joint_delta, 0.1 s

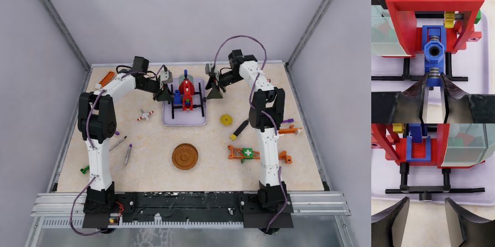R joints 8 145 133 -68 -59 -80, 491 -103 84, -5 87 -50, 100 6 0, 54. L joints -13 129 103 -38 55 59, 464 72 89, 6 -86 -50, -100 -7 0, 16. Camera -114 -18 855, 49 2 -87, 0 -100 -2

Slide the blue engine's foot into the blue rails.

R500506512483496496501 L500500500500500500484
